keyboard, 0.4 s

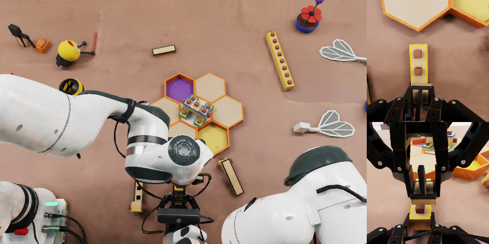R -30 1024 144, 1 49 87, 100 2 -2, 32. L -22 968 161, -2 100 -2, 100 2 -6, 31. Camera 1042, -1 93 36, 100 2 0

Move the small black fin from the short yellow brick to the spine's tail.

R> a1 r3 i1 z13 L> x31
